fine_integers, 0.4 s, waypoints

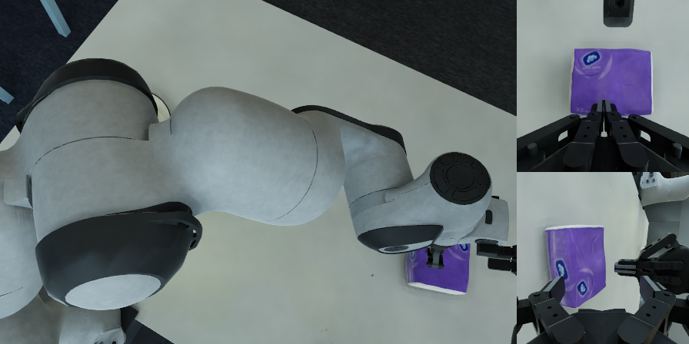R 466 -363 106, -28 85 -45, -13 43 89, 85. L 443 -262 101, 8 -25 -97, -95 -32 0, 2. Camera 145 -58 924, 29 17 -94, 50 -87 0
46564,-36334,10640,3956,-25088,-15375,8492,44253,-26227,10063,24105,-17333,3144,154

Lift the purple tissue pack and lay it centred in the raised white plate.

46455,-36272,9425,3960,-25126,-15343,8491,44196,-26478,7324,24108,-17342,3144,0
